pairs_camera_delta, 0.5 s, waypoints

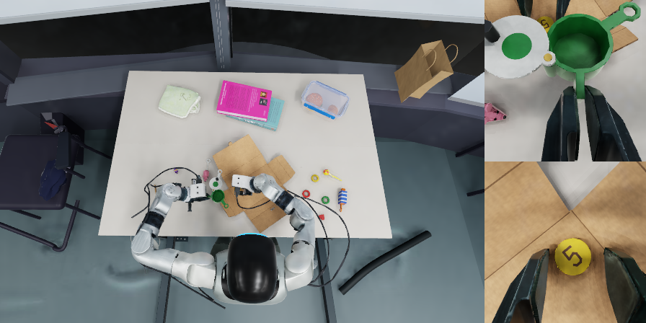R -18 112 1088, -62 21 76, 12 -93 35, 39. L -138 140 1003, 71 19 68, 8 93 -35, 6. Camera 1079, 1 -33 -94

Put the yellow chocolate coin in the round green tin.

R: position x=-1 y=+2 z=-1 rotation rx=+0.0 ry=+0.0 rz=-0.2 grip=-19 | L: position x=+0 y=+0 z=+0 grip=-6
